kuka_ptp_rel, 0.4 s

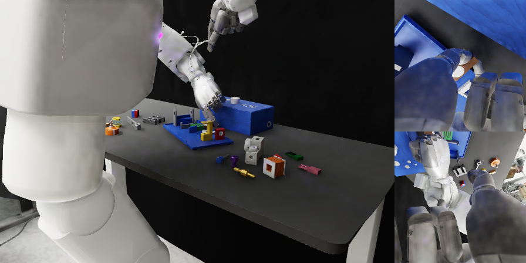R joints 131 -46 -43 113 -82 2 -1, 420 -55 295, 1 22 -98, -82 -55 -13, 62, tips -50 -63 199, -47 -137 199, -19 -80 96, 0 -82 92, 20 -87 81. L joints 87 1 -60 37 -138 -56 16, 484 -12 25, 37 -17 -91, -37 -93 3, 9, tips -38 91 190, -37 107 192, -17 78 100, 1 80 93, 21 82 84. Camera -416 -699 347, 73 62 -30, 65 -76 0

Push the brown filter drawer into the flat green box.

R: GRIP(64.1)
R: SET_index({index_x -0.4, index_y -0.9, index_z 0.0})
L: PTP_REL {A1 0.54, A2 -0.45, A3 -0.22, A4 1.58, A5 -0.39, A6 0.44, A7 -0.79}
L: GRIP(0.0)
